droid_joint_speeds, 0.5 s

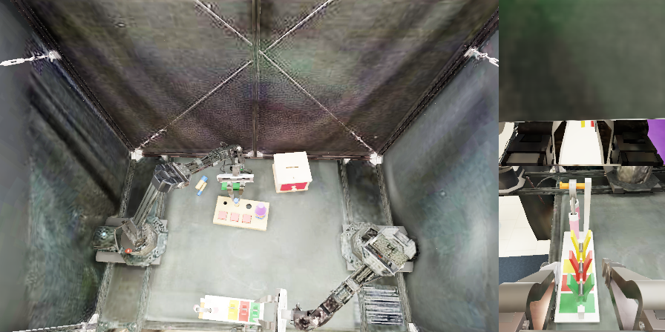R joints 45 14 22 -85 41 -68, -249 -18 152, 6 86 -51, 100 -7 0, 46. L joints 43 43 -19 -38 101 -44, 178 79 81, -78 -2 -62, 1 -100 2, 19. Camera -231 -4 1239, 44 2 -90, 3 -100 -1

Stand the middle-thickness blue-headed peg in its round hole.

[0.00, 0.00, 0.00, 0.00, 0.00, 0.00, 0.13, 0.00, 0.02, 0.01, 0.01, -0.03, 0.02, 1.00]
